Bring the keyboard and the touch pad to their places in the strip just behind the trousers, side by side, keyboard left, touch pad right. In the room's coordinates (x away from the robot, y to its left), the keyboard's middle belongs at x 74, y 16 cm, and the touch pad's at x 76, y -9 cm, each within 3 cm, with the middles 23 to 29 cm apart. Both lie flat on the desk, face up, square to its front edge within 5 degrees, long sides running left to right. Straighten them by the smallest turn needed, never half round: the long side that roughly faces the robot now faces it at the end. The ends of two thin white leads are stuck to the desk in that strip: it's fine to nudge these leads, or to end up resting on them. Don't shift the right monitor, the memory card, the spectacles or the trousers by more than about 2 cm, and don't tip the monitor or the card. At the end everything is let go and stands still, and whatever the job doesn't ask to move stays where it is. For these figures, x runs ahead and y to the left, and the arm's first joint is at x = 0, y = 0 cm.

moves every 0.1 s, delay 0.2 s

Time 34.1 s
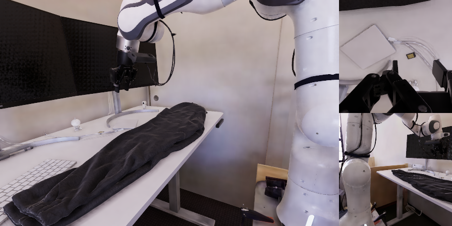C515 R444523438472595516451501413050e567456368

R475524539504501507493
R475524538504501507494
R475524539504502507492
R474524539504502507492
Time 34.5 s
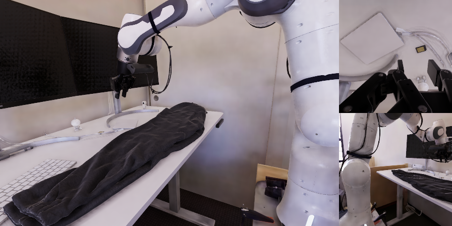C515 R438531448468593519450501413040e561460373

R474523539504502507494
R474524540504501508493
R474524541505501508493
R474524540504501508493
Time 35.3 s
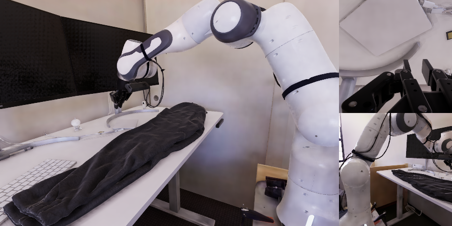C515 R427547469460588526448501415021e550473386

R473523541504501508493
R473521539504501508493
R478514531504501507500
R479511526503501507492
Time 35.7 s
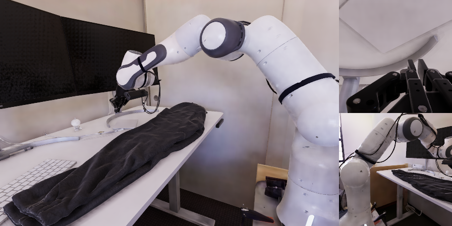C515 R422556479456585529447501416011e544482392

R481508523503501506492
R483506521503501506494
R485505519502501506500
R487504517502501505500
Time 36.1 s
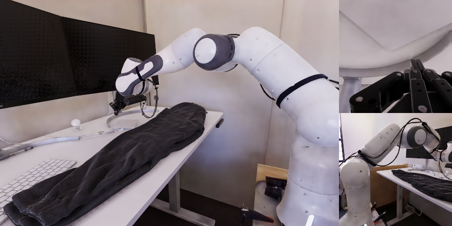C515 R417561486454583531446501416003e540490396

R489503515502501505500
R489502513502501505496
R490502512502501505514
R490501512502501505500
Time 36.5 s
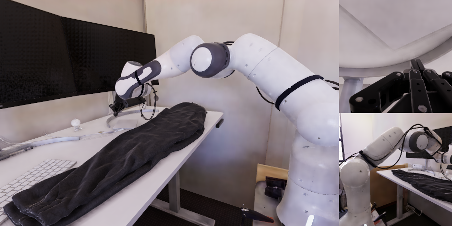C515 R415563490452582532445501416003e538496398

R491501511502500504500
R493499509501500504493
R494498507501500504486
R495497504501501504488
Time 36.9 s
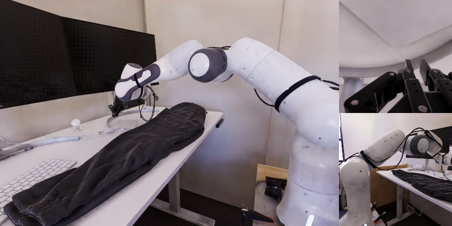C515 R414565492451581533445501416016e537499399

R496497503500501503500
R496496502500500503500
R496496502500500503500
R496497501500500503500
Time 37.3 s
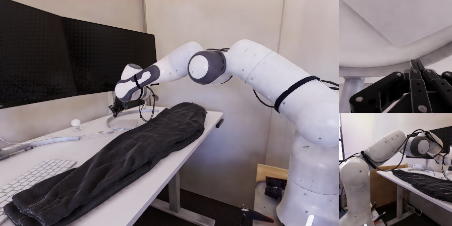C515 R413565493451581533445501416003e537501400

R497499500
R498500499
hold
hold
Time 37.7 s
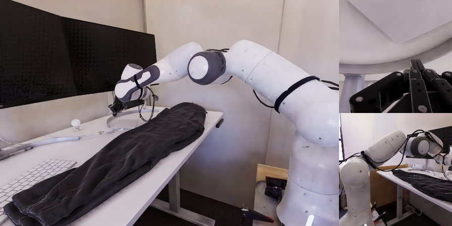C515 R412564493450579534445501416003e537501400

hold
hold
hold
R499507500
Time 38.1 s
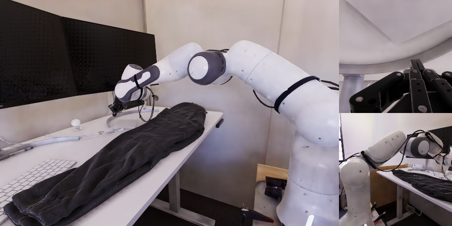C515 R412564493449579533445500416003e537502400

R497515502
R497514502
R495516503
R493514504
R493513504
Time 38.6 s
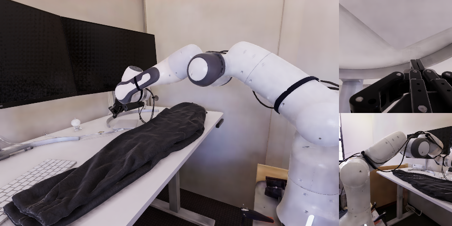C515 R412568493449580533445500416003e536503400

R493509503
R494508502
R495507502
R496506501
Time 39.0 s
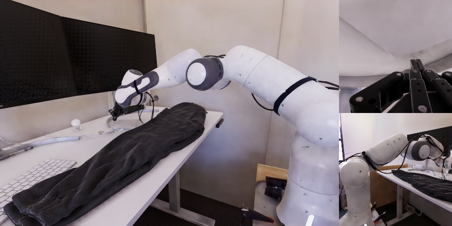C515 R411572494449580533445499416003e536506401

R496507501
R496507500
R497507500
R497507500
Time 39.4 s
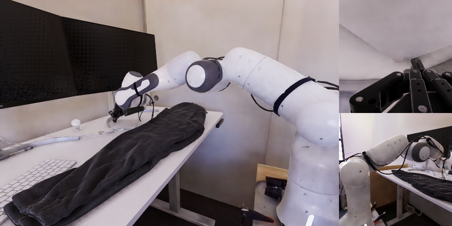C515 R411574494449579533445499416003e535508401

R498507499
R498507499
R498507499
R498507499
R498507499
R499507499
R499507498
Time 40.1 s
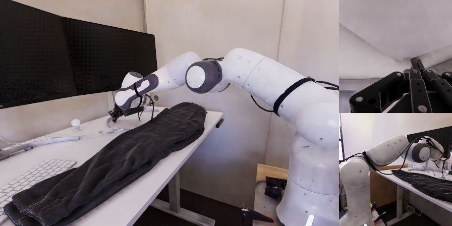C515 R410573495448579533445499416003e535509401

R500507498
R501507498
R502507498
R502507498
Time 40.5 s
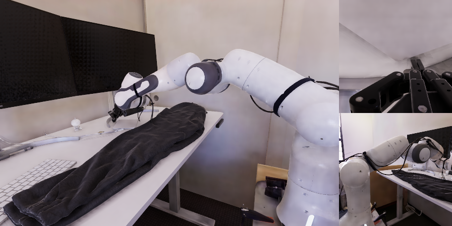C515 R410573495448578534445499416003e535510401

R502507498
R504505497
R506502497
R509500496
R512498496
R518498498499501497496
R524498500498501496514
R530498503497501495500
R535498505496500493500
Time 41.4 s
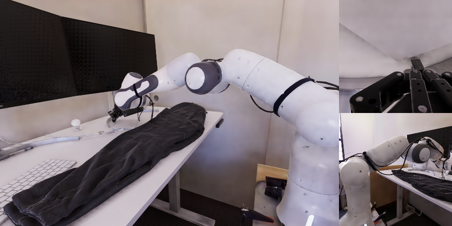C515 R410573495447578534445499416002e535509401

R538498505495500492493
R540498503495500492486
R540498500494500492488
R539498497494500492500
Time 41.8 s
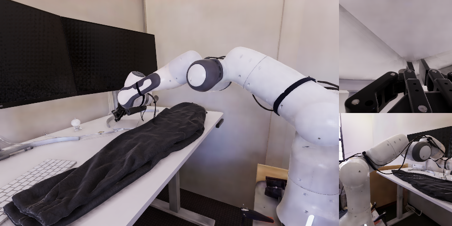C515 R415573498450580534445501417011e537507403

R539498495493500492500
R540498494493499492500
R540498493493499492500
R538498492493499493496
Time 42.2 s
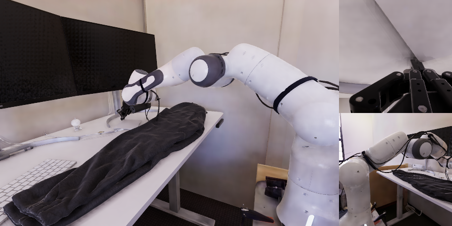C515 R422574501454583532444501417003e540504404

R533498490494500493514
R530498488494500494500
R527499488495500494500
R526499488495499495493
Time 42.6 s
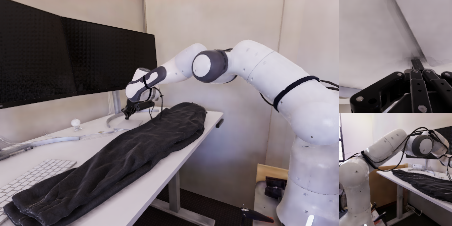C515 R429574503457585529445501417006e542500405

R525499487495499495486
R526499487495499495488
R527499489495500495500
R524499489496500495500
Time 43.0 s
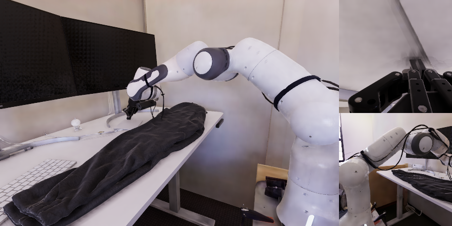C515 R431574502459587528445501417004e543498405

R521499489496500496500
R519499489496500496500
R518499489496500496496
R517499490496500496514
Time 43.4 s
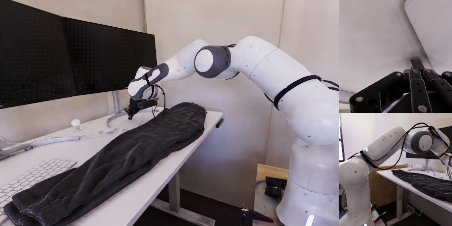C515 R433574502460587527445501417003e544497405

R517499490496500496500
R517498490497500497500
R514499490497500497493
R510499490498500498486
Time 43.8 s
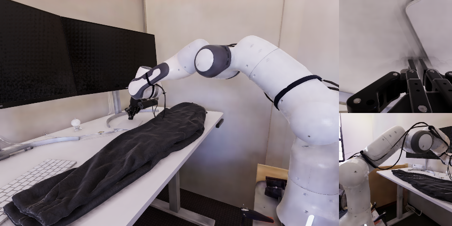C515 R435574502461588527445500417014e545496404

R505499492499499499488
R501499496
R499499499
R498499501
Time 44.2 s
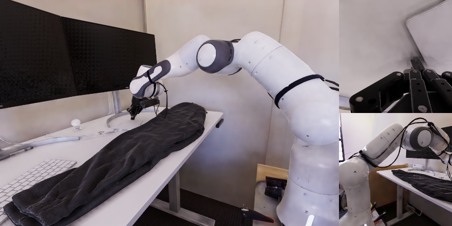C515 R438574500463590525445500417003e546493404

R497500502
R497500503
R497500503
R497500503
R497500503
R497500503
R497500503
R498500503
R498501503
R498501502
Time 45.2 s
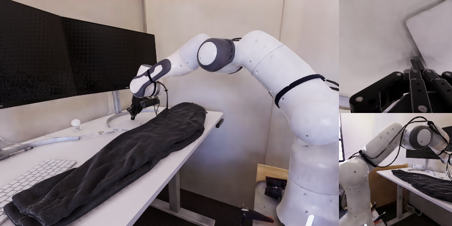C515 R438573499463590524445500416003e547492403

R499501502
R499501502
R499501502
hold
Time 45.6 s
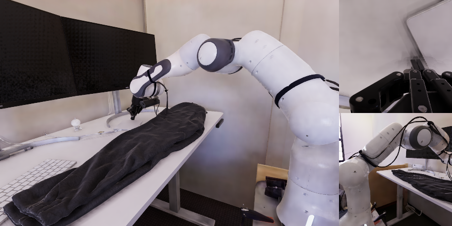C515 R438573499462589525445500416003e547492403

hold
hold
hold
hold
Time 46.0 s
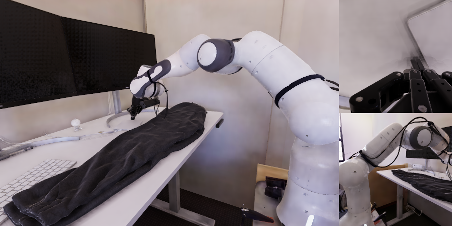C515 R438574499462589525445500416003e546492404

hold
hold
hold
R506493499499500500514
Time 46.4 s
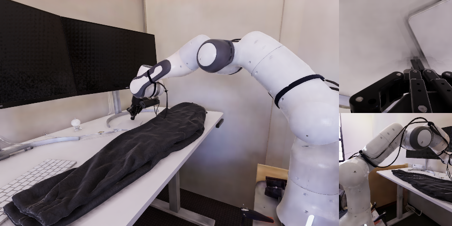C515 R438573500462589525445500416003e546492404

R512486500499499500510
R516486494496492499519
R520486488493485499511
R523490481491480498519
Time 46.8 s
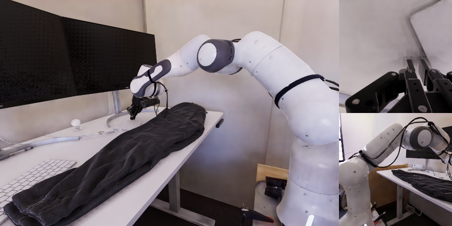C515 R438572501461589525446500416015e547492404

R523492478490478498511
R522494476489477498520
R519495474489477498512
R517496474490477498520
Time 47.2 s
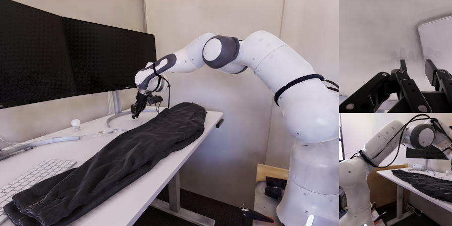C515 R443571498458590510462493408034e552491408

R515497476490477499513
R510499483493483499510
R508504487494487500508
R506508489495490499500
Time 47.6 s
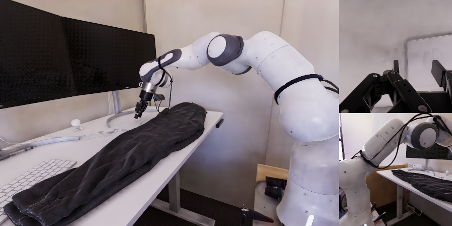C515 R448569492459591492484485402053e557491410

R504508490495492499500
R503508492496495499500
R502508494497497499500
R502507495
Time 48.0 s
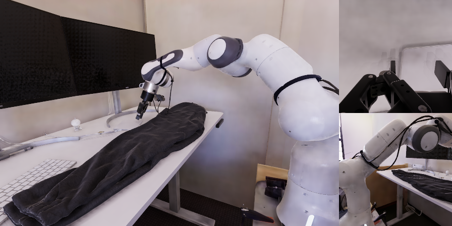C515 R450571490459590485494481402060e557493412

R502507495
R502507495
R503506496
R503505496
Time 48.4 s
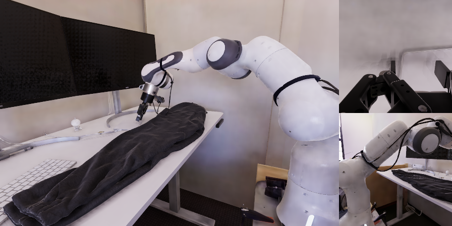C515 R449573489460590483496480402060e557494413

R503505496
R503505496
R503505496
R503505496
R503505496
R503505496
R503505496
R502505497
R502505497
R502503496
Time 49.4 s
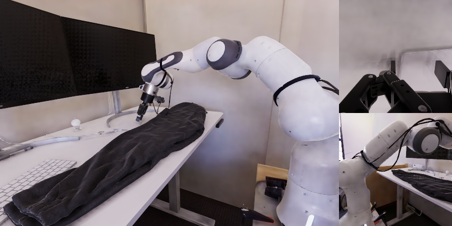C515 R449573489460590483496480402060e557494413

R502501494499502499500
R502500492499504499500
R501499491499506499500
R500499488500509499500
R499500486500512499500
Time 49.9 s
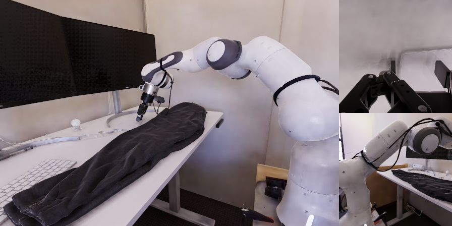C515 R449573489460590482495479402060e557494413

R499500485501515499500
R500500484501516498500
R501500483501516498500
R501500482501516498500
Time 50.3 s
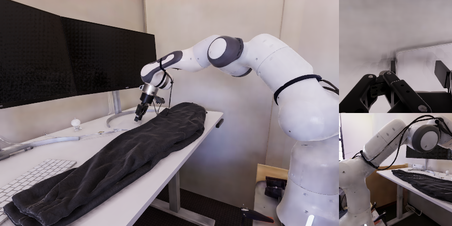C515 R448573487457589485486477404060e558492412

R503500485502513498500
R503500485502513498500
R503500483501514497500
R503500483501511497500
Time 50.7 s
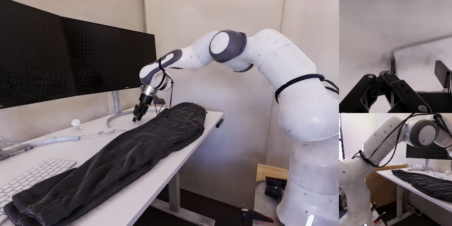C515 R446573485456589491475477406060e558487409

R504500484501508497500
R504500485501505498500
R503500486500504498500
R503499487500503498500
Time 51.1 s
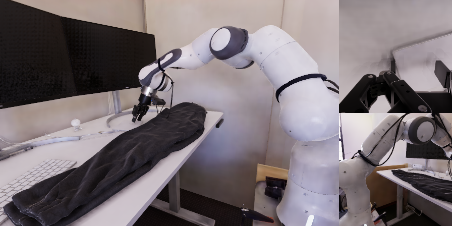C515 R446573485456590495467478408060e558485407

R503499487500503498500
R503500487
R503500487
R503500487
R505499486500498498500
R507499485500493498500
R509499484500488498500
R510498483500485499500
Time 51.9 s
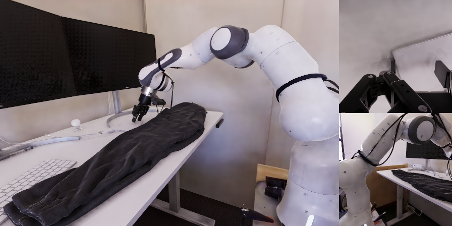C515 R447573484456590495467479408060e558485407

R511498484499487499500
R510497484499489499500
R509497484499495499500
R508497484499499499500
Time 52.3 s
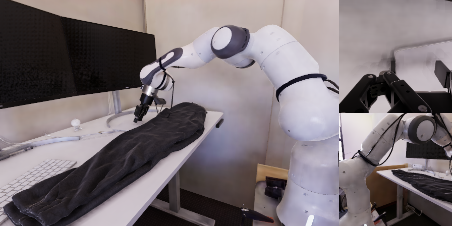C515 R449573483457590491478480405060e559484408

R508498483499503499500
R510498481499504499500
R511498480500506499500
R511498480500507499500
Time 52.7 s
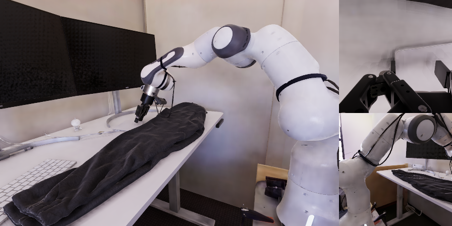C515 R450573482457590489480479404060e560484408

R510498481500506499500
R508498482500504498500
R506498484500503498500
R504498486500503499500
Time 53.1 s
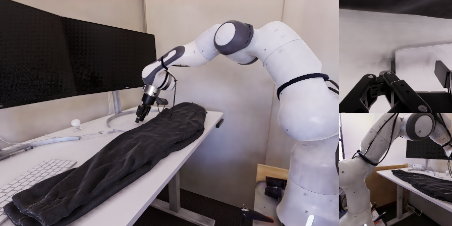C515 R452573481457590490477478405060e561481406

R503498486500503499500
R503498487
R503498487
R503498487
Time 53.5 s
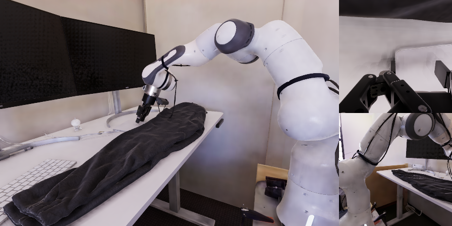C515 R452573480457590490476478405060e562480406

R505498485500505499500
R507498484500508499500
R510498482501510499500
R511497480501511499500
R513497480500511498500
R514497479500511498500
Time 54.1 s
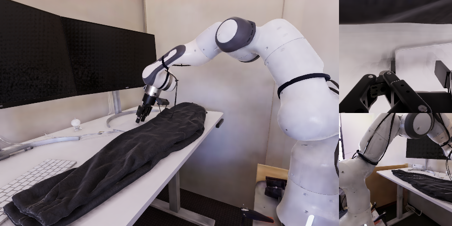C515 R453573480456590493471478407060e562479405

R512497485500509498500
R510497490501508499500
R506497496501506499500
R503496500501505499500
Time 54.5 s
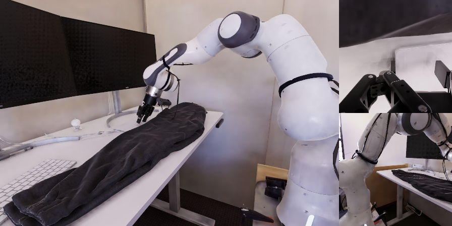C515 R455573478456590495464478409060e564476402

R496497503502504499500
R491497505502504499500
R490497505502503499500
R486497507502503499500
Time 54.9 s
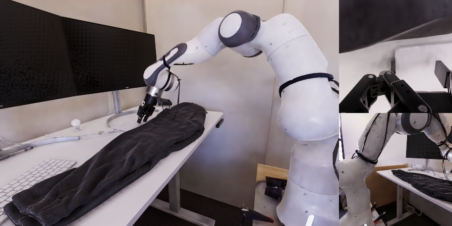C515 R456573478456590496462477410060e564476402

R484497508
R483498508
R483498507
R483499505
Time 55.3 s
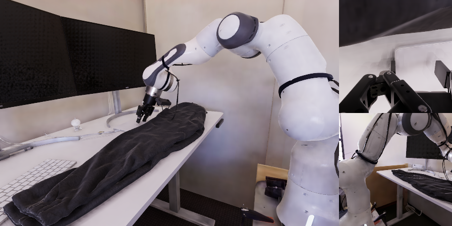C515 R454573480456590496461477411060e562477402

R483500504
R485501502
R487502501
R489502499
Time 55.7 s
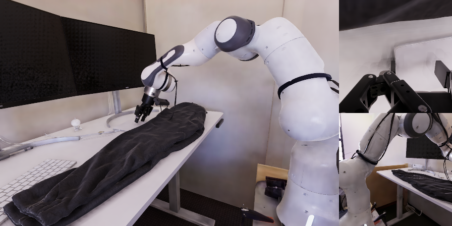C515 R451573481456590497460477411060e561479403

R490502498
R491502498
R492502498
R492502497
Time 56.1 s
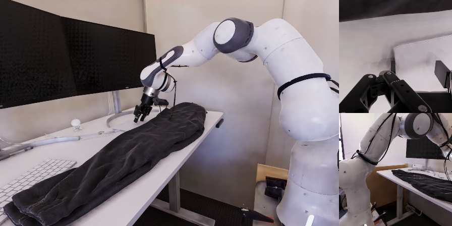C515 R450573482456590497460477411060e560480404

R493502497
R493502497
R493502497
R494502497
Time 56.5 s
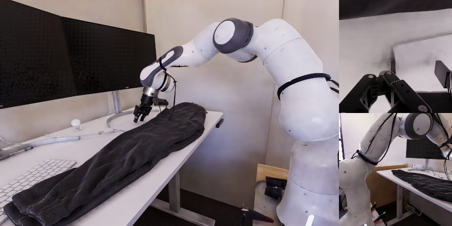C515 R450573482456590497460478411060e560480404

R494502497
R494502497
R495501495501500499500
R497500493501499499500
R499500492501498499500
R500499490
R502499488501497499500
R504498486501497499500
R506498485
R508498483
R511498482500499499500
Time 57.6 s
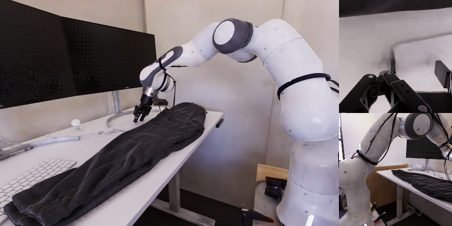C515 R450573482456590498460479411060e560480404

R513498481
R514498480
R515497480500500500500
R515497480
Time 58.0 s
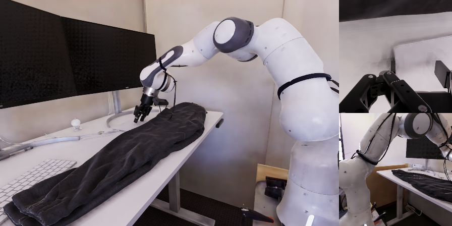C515 R451573481457590498461479410060e560479403

R515497480500501501500
R515497482
R514497483501502501500
R513497488
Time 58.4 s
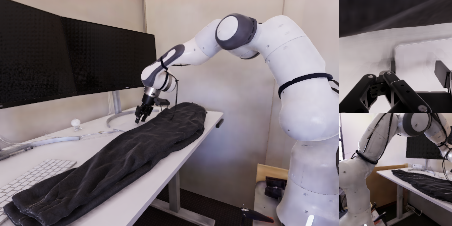C515 R453573479457590497460479411060e561477402

R512497493
R511497497
R510497500
R510497500
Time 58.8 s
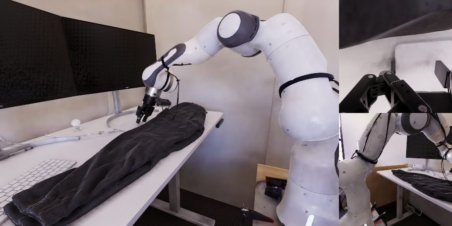C515 R454573478457590498459479411060e562475401

R510497503501501500500
R510497506
R510497506
R510497506
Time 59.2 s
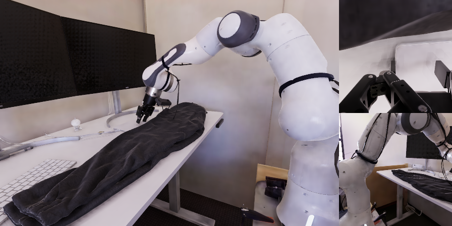C515 R455573479457590498459478411060e563475401

R509497505
R509497505
R508497504
R506497502
